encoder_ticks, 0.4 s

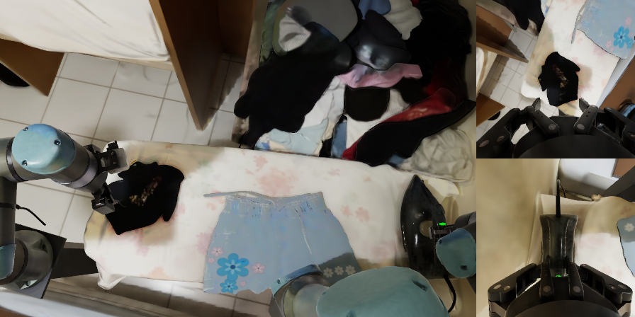R joints 38 -88 131 -133 -90 -68, 352 -628 70, 0 0 -100, -29 96 0, 34. L joints 23 -116 135 -109 -90 -190, 235 190 164, 0 1 -100, -83 -56 -1, 88. Camera 161 -147 984, 26 7 -96, 27 -96 0
2483,1044,3536,532,1022,1271,34,2314,725,3583,813,1027,-113,88

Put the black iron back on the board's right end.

2483,1046,3538,529,1022,1272,61,2314,725,3583,813,1027,-113,87
